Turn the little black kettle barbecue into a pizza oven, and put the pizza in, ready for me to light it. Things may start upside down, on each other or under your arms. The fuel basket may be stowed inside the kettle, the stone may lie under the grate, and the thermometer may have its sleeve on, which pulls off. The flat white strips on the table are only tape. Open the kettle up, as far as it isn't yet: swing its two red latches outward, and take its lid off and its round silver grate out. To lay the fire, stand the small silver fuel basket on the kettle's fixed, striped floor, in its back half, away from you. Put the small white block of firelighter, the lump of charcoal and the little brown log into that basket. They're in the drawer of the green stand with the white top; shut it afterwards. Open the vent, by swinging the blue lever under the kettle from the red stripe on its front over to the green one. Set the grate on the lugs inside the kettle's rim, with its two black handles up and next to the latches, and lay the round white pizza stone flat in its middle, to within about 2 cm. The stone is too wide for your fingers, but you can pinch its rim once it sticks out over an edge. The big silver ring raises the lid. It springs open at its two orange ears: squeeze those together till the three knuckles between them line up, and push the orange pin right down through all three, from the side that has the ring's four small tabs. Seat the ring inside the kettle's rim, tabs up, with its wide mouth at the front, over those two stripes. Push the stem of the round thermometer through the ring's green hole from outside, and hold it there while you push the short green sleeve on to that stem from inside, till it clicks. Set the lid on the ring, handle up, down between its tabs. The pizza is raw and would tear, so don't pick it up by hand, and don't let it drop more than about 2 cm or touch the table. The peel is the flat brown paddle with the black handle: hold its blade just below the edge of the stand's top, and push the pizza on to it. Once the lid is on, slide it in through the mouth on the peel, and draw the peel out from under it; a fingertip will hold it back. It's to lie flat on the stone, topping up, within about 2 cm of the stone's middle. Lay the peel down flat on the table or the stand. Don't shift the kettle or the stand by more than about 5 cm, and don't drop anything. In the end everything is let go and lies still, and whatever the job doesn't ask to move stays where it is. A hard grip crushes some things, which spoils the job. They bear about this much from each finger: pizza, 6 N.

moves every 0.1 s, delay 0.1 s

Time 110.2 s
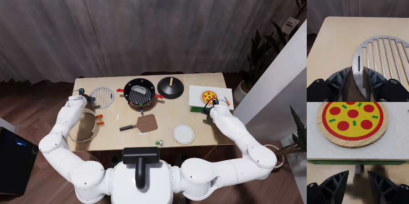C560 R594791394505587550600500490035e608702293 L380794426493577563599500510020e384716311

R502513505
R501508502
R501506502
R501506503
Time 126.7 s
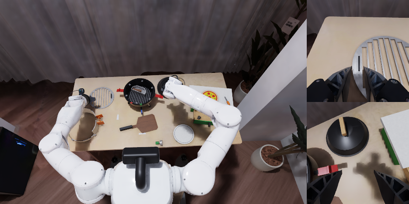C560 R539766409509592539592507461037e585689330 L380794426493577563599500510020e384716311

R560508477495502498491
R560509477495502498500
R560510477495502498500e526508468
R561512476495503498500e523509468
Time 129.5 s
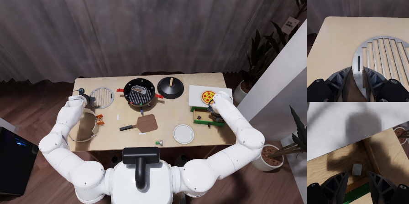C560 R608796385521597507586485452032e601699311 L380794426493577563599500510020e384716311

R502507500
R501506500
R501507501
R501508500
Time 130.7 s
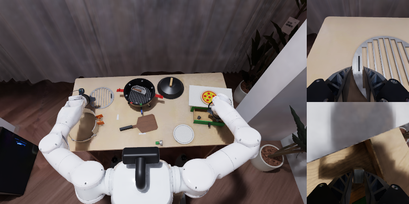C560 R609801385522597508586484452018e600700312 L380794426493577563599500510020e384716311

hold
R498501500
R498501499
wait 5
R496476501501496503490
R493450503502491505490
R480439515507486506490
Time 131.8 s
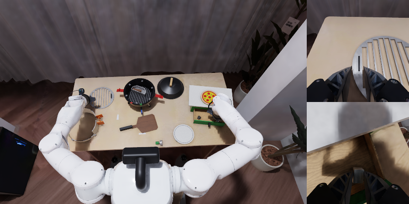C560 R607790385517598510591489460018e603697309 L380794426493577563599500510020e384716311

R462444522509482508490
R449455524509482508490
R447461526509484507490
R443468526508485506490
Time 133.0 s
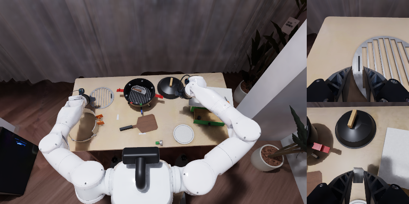C560 R536760412480590539597513520018e592692324 L380794426493577563599500510020e384716311

R438493527508489503490
R439497527509489502490
R438499527510489502490
R439504526510489503490
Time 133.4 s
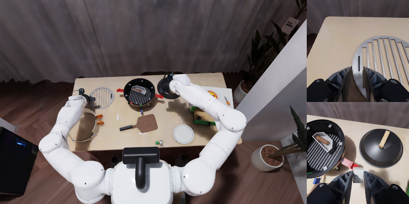C560 R513759421471585545593513536018e581694333 L380794426493577563599500510020e384716311

R439506526511488503490
R441515526513487502490
R443522525514486502490
R460532517514487501490
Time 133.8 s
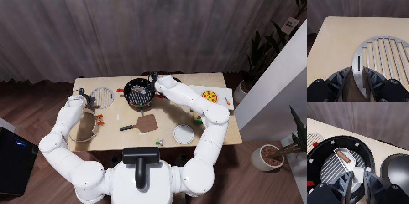C560 R485765431456572554581507558018e568700341 L380794426493577563599500510020e384716311

R474536512514488501490
R490531506509492500490
R497523503505496500490
R501508504503499500490
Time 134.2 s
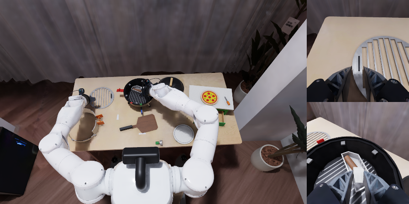C560 R479776433449565556574501567018e562705342 L380794426493577563599500510020e384716311

R501504502
R501498502
R501498502
R501498502
R502498503
R502498503
R501498503
R502498503
R502498503
R501498502
R501498502
R502498503
R502503503
R502507503
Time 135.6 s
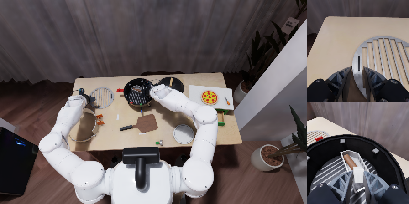C560 R479777433449565557574500567018e561706342 L380794426493577563599500510020e384716311

R501509502
R501508502
R502504502
R502504502
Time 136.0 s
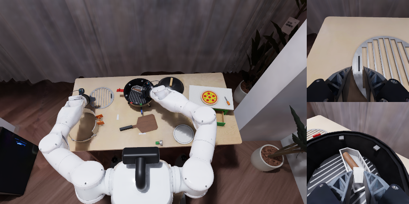C560 R479780433449565556574500567018e560708342 L380794426493577563599500510020e384716311

R501505503
R501507502
R502504502
R502501502500500500514
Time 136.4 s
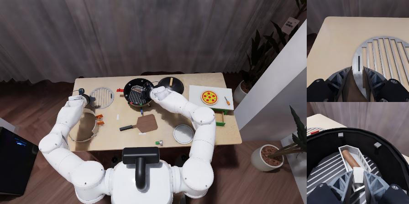C560 R479782433449565556574500567018e560709342 L380794426493577563599500510020e384716311

R501499503501500500510
R501499503501501500508
R501499502
R501499502
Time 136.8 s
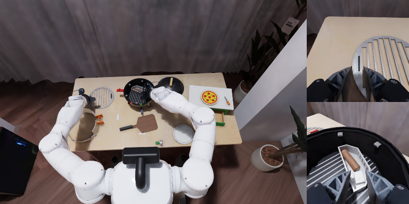C560 R480783433449565557574500567027e560709342 L380794426493577563599500510020e384716311

R501498502
R501498502
R501498502
R501498502
R501498502
R501499502
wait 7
R506479492
R512458485
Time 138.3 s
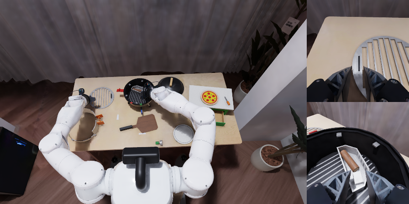C560 R481781432449565557575500566027e563706341 L380794426493577563599500510020e384716311

R523447484493505501500
R528451482485510501500
R542466480485512500500
R551479477487512500500
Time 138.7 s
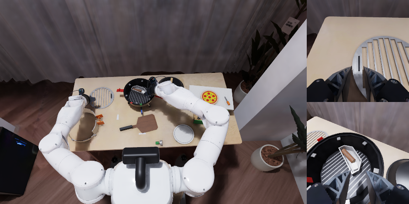C560 R497763424457576550584512553027e577698335 L380794426493577563599500510020e384716311

R559495474488511499500e537498474
R557498474490509500500e535500472
R557505472490509500506
R559508472491509499506
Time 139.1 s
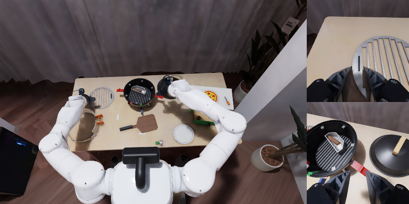C560 R521764414465583543591518538030e590696325 L380794426493577563599500510020e384716311

R558510473492509499505
R559512473492510498500
R557515472491510498500
R557516472491509498500
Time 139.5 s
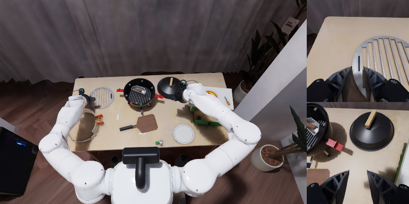C560 R545769403473589537595520523033e600696314 L380794426493577563599500510020e384716311

R557519473492510498500
R556522473491511498500
R554528472490512497500
R554530475490514497500
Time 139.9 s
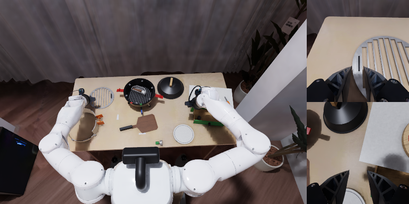C560 R565777395480593531598518508033e604696306 L380794426493577563599500510020e384716311

R542533479490514497500
R532533484491514496500
R517526490493510497500
R509519494495506498500
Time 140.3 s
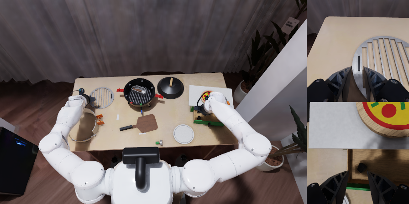C560 R579789389490597522598513487033e605697305 L380794426493577563599500510020e384716311

R503509498498502499500
R501504498
hold
hold
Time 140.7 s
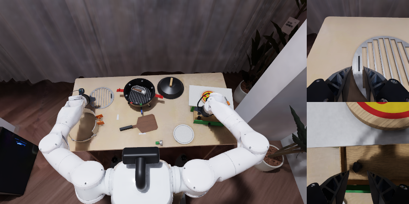C560 R579791389491597521598512485033e604699307 L380794426493577563599500510020e384716311

R499509501
R498517502
R498519501
R500512500
R500509500
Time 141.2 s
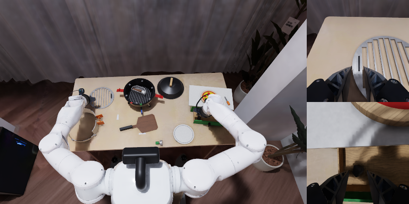C560 R579797389491597521598512485033e603700309 L380794426493577563599500510020e384716311

R500508501
R499509501
R500508501
R500508501
